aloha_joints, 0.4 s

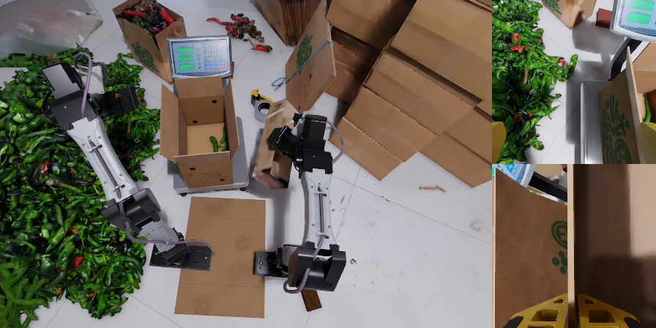R joints -2 73 69 -39 -33 36, 352 -100 369, 63 54 -56, -8 -67 -74, 3. L joints 37 99 126 -74 24 13, 366 374 471, 74 5 -68, 20 -97 15, 94. Camera -116 -36 1073, 46 2 -89, 8 -100 2
[0.641, 1.729, 2.192, -1.296, 0.425, 0.219, 1.00, -0.030, 1.275, 1.212, -0.673, -0.584, 0.630, 0.03]

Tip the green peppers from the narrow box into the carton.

[0.641, 1.729, 2.192, -1.296, 0.425, 0.219, 1.00, -0.054, 1.284, 1.092, -0.647, -0.478, 0.427, 0.00]
